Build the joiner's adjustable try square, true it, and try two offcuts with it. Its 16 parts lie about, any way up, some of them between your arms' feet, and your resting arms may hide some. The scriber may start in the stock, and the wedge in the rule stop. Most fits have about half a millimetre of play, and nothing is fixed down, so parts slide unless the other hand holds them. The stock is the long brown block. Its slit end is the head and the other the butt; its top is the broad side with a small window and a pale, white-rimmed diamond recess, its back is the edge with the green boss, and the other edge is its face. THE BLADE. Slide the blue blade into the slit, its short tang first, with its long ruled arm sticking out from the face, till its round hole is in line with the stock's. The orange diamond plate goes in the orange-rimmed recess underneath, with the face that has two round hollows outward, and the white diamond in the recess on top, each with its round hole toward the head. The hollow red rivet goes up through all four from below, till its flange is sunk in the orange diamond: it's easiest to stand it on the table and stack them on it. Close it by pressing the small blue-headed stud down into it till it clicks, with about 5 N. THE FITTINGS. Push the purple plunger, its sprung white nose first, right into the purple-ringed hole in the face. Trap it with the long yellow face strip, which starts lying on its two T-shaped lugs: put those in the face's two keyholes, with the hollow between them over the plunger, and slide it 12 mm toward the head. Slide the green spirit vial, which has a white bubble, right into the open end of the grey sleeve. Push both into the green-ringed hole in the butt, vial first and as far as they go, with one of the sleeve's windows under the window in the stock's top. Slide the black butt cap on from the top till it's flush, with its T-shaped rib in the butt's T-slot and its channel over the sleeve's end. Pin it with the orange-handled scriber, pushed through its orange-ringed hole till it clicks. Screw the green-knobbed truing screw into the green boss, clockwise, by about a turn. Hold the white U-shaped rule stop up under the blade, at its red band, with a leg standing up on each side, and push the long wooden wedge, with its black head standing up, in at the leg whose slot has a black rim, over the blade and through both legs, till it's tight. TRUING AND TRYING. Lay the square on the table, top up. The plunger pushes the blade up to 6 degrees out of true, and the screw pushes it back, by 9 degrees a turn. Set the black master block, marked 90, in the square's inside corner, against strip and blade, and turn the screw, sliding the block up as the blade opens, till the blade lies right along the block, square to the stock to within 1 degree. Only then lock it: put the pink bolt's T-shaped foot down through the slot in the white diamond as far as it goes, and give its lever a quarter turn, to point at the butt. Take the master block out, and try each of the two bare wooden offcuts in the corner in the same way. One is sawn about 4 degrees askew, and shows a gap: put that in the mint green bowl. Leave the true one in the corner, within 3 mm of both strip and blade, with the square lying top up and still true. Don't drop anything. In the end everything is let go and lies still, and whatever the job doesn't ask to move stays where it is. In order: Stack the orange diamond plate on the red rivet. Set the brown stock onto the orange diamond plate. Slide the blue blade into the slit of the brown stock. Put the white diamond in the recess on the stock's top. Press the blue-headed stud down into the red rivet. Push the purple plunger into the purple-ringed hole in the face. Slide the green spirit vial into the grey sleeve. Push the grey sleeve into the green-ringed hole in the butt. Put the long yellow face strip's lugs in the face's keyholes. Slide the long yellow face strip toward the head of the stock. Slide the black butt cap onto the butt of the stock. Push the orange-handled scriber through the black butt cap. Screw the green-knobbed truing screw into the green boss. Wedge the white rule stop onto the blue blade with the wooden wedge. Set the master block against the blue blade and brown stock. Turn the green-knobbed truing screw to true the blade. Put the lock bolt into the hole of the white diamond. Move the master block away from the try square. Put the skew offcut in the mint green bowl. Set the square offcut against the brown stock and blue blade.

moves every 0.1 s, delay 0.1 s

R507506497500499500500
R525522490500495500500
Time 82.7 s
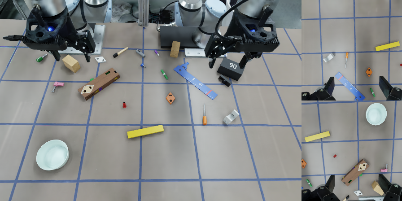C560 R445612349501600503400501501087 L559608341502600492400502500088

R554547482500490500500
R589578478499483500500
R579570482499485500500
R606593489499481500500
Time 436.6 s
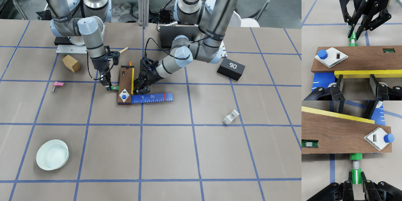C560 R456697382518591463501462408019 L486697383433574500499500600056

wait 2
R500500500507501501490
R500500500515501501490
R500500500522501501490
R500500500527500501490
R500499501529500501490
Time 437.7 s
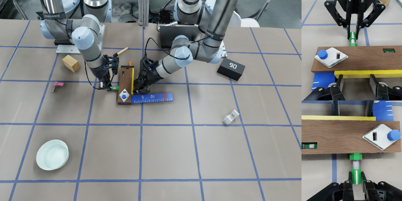C560 R455698382517598496501496400019 L486697383433574500500500600056

R501498501531500500490
R501498500531500501490
R501498500531500501490
R501498500524500501514
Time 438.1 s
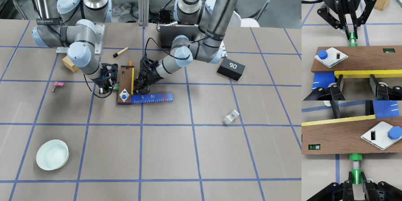C560 R456698382518596522501522402019 L486697383433574500500500600056

R501499500517500500508
R500499500510500500508
R500500499505500500508
R499500500495500502500
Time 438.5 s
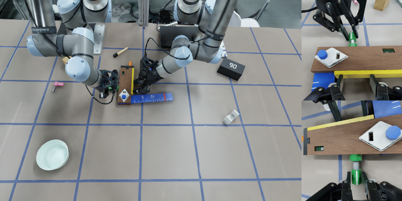C560 R456697382518591537501537407026 L486697383433574500500500600056

R499501500486499503500
R499501500478499505500
R500500500473498506500
R500500500470499507500
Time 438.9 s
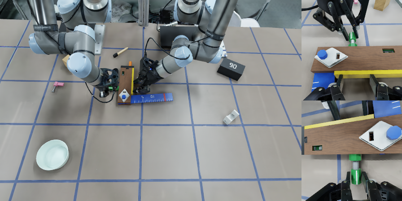C560 R456698382515595526500527404027 L486697383433574500500500600056

R500499500469499507500
R500499500468499507500
R500499500468500507500
R500498500468500507500
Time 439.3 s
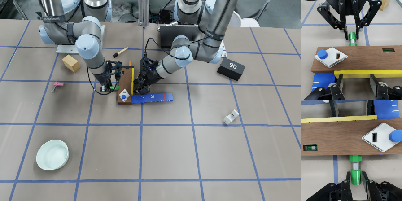C560 R456698382509600501500501400027 L486697383433574500500500600056

R500498500468501507500
R499498500468501506500
R499498501468502506500
R499498501476502505472
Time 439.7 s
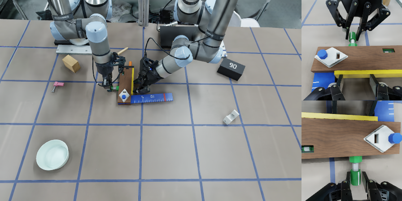C560 R456698381503597475501475403027 L486697383433574500500500600056

R499498502484501503472
R499498502491501502472
R500499502496501501490
R500500501505500501480
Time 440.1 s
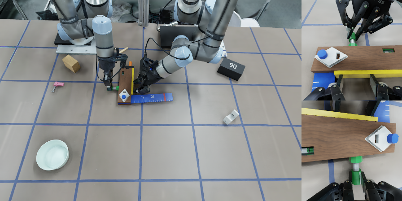C560 R456697381500593463501463407020 L486697383433574500500500600056

R500500501514500500480
R500500501521500500480
R500499501526500500490
R500498501529500500490
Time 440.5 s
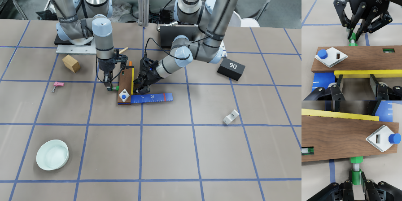C560 R456698382499596471501471404019 L486697383433574500500500600056

R500498501530500500490
R500497501531500500490
R500497501531500500490
R500497501531501500490
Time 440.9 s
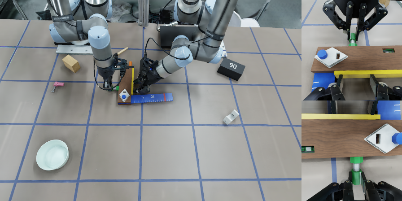C560 R456698382499600499501499400019 L486697383433574500500500600056

R500497501531501501490
R500498501531501501490
R500498501531500501490
R500498500524500500514
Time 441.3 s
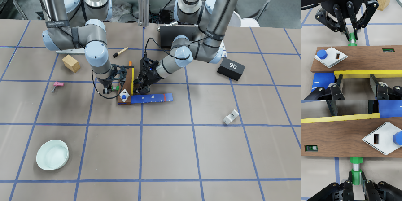C560 R456698382499598521500521402019 L486697383433574500500500600056

R500498500516500500508
R500498500510500500508
R500498500505500500508
R500499500495500499500
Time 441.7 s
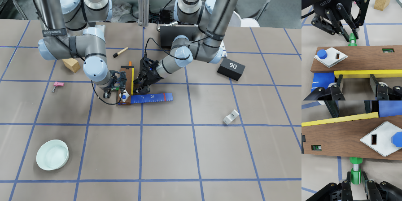C560 R456698382499593537500537407026 L486697383433574500500500600056

R500499500486500499500
R500499499478500499500
R500499499473500499500
R500499500470500499500
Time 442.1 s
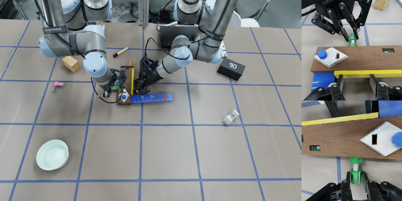C560 R456698382499596526500526404027 L486697383433574500500500600056

R500499500469500499500
R500498500469500500500
R500498500469500500500
R499498500469500500500
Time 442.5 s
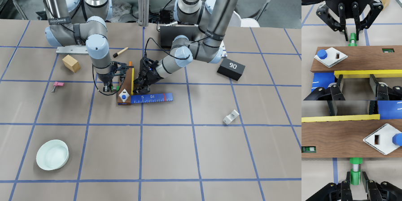C560 R456698382499600501501501400027 L486697383433574500500500600056

R499497500468500499500
R499497501468500499500
R500497501468500499500
R500497501476500499500
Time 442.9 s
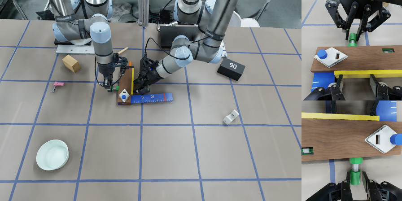C560 R456698381499598478501478402027 L486697383433574500500500600056

R500497502484500500500
R499497502491500500500
R499498502495500500500
hold
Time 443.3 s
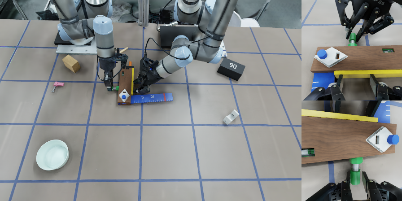C560 R456698381499593462501462407027 L486697383433574500500500600056

hold
hold
hold
hold
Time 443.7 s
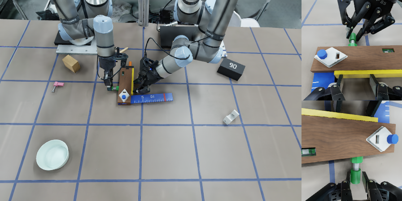C560 R456697382499592461501461408027 L486697383433574500500500600056

hold
hold
R499500499500500499500
R499500499500500499472
R499499499500500499472
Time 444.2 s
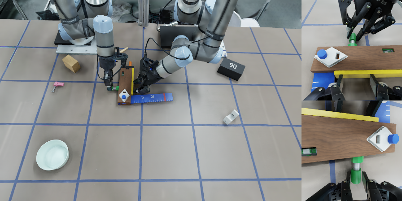C560 R456698382500592461501461408027 L486697383433574500500500600056

R499499499499500499472
hold
R500500500507500500480
R500500500514500501480
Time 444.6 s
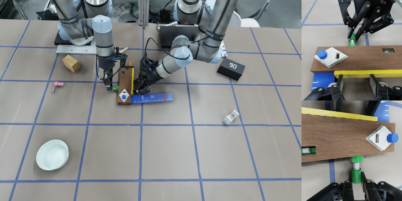C560 R456697382500592461500461408020 L486697383433574500500500600056

R501500501522500501480
R501500501527500501490
R501500502529500501490
R501500503531500501490
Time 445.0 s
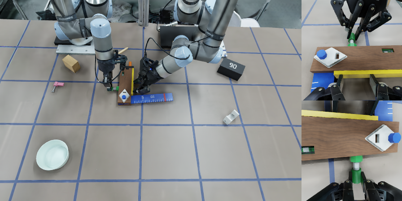C560 R456697381500597475500475403019 L486697383433574500500500600056

R501500503531500500490
R501500504532501500490
R500500503532501500490
R500499503532500501490
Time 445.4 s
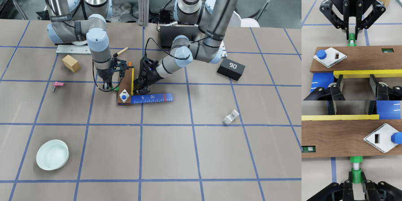C560 R456698381500600500500500400019 L486697383433574500500500600056

R500499503532500501490
R500499503532500501490
R500499502524500501514
R501499502517500501508
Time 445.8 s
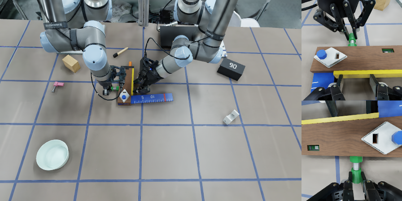C560 R456697382500597526500526403019 L486697383433574500500500600056

R501500501510500500508
R501500501505500500508
R500501500495500500500
R500501500486500500500
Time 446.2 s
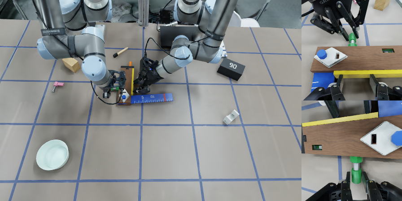C560 R456697382500593536500536407027 L486697383433574500500500600056

R500501500479500500500
R500500500473500500500
R500499501471500500500
R500499501469500500500
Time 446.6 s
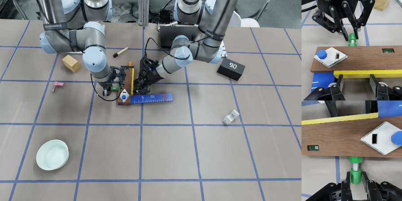C560 R456698382500598522500522402027 L486697383433574500500500600056

R500499501469500500500
R500499501469500500500
R500498500469500500500
R500498500469500500500
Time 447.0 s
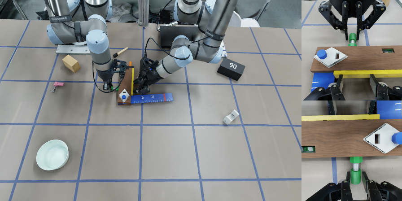C560 R456698382500600497500497400027 L486697383433574500500500600056

R500498501469500500500
R500498501468500499500
R500498502476500500472
R500498502484500500472
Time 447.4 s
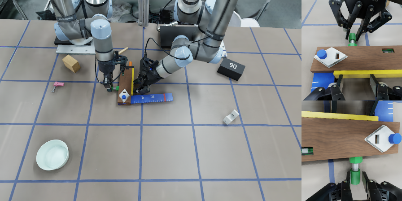C560 R456698381500596471500471404027 L486697383433574500500500600056

R500498502491500500472
R500499502496500500490
R500500502505500500480
R500500502514500500480
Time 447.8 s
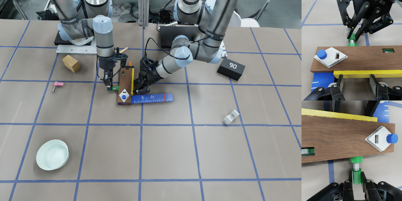C560 R456697381500592461500461408020 L486697383433574500500500600056

R500500502521500500480
R501499501527500500490
R501499502529500500490
R501499503531500500490
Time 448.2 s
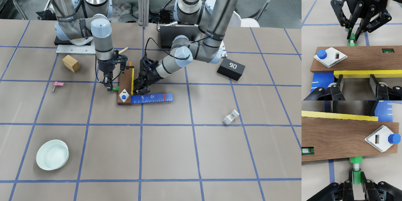C560 R456698381500598478500478402020 L486697383433574500500500600056

R500499504532500500490
R500499504532500500490
R500499504532500501490
R500499503532500501490
